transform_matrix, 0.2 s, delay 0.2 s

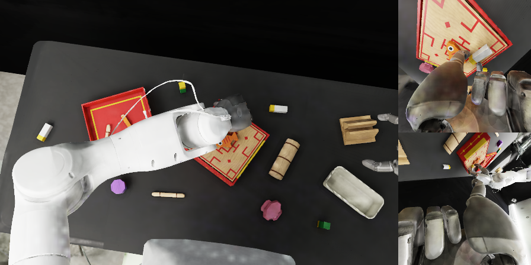R 455 -332 238, 14 63 -76, -97 23 1, 96, tips -63 -41 197, -66 -156 195, -26 -77 96, -8 -80 90, 10 -87 79. L 472 -4 90, 8 10 -99, 81 -59 0, 34, tips -48 75 194, -47 117 195, -25 79 99, -6 81 93, 14 87 84. Camera 257 46 1030, 19 3 -98, 18 -98 0
right matrix: -0.177 -0.974 0.140 0.455 -0.744 0.226 0.629 -0.332 -0.645 0.007 -0.764 0.238; gripper: 0.096; thumb: -0.063 -0.041 0.197; index: -0.066 -0.156 0.195; middle: -0.026 -0.077 0.096; ring: -0.008 -0.080 0.090; little: 0.010 -0.087 0.079
left matrix: 0.588 0.805 0.078 0.472 0.799 -0.593 0.102 -0.004 0.128 0.002 -0.992 0.090; gripper: 0.034; thumb: -0.048 0.075 0.194; index: -0.047 0.117 0.195; middle: -0.025 0.079 0.099; ring: -0.006 0.081 0.093; little: 0.014 0.087 0.084

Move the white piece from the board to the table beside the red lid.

right matrix: -0.177 -0.974 0.141 0.455 -0.744 0.226 0.629 -0.332 -0.645 0.006 -0.764 0.238
left matrix: 0.588 0.805 0.077 0.472 0.799 -0.593 0.102 -0.004 0.128 0.002 -0.992 0.094; gripper: 0.000; thumb: -0.043 0.084 0.190; index: -0.043 0.107 0.192
